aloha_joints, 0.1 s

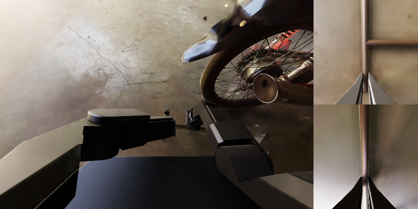R joints -24 0 3 -40 -111 -63 -12, 501 -161 15, 2 9 -100, -99 12 -1, 9. L joints 37 5 -101 41 97 42 -28, 461 -24 15, 9 -1 -100, -12 -99 0, 9. Torso joints 328. Base. Camera 219 23 755, 49 -1 -87, 0 -100 0
[0.651, 0.092, -1.757, 0.718, 1.690, 0.735, -0.488, 0.09, -0.422, 0.004, 0.057, -0.703, -1.941, -1.093, -0.218, 0.09, 0.328, 0.000, 0.000, 0.000]

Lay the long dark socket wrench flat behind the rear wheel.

[0.650, 0.089, -1.757, 0.730, 1.692, 0.743, -0.484, 0.00, -0.422, 0.004, 0.056, -0.706, -1.938, -1.096, -0.219, 0.00, 0.328, 0.000, 0.000, 0.000]
